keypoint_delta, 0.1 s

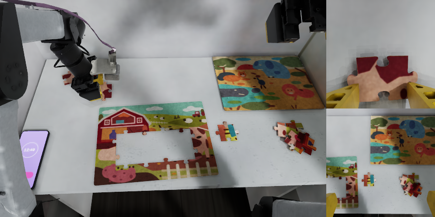R 248 250 326, -3 87 49, 100 -1 7, 94. L -184 557 445, 30 95 1, 9 -2 -100, 49. Camera 571, 2 83 56, 100 -2 0

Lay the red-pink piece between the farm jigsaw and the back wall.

R500500500 L504500501506497505508496496
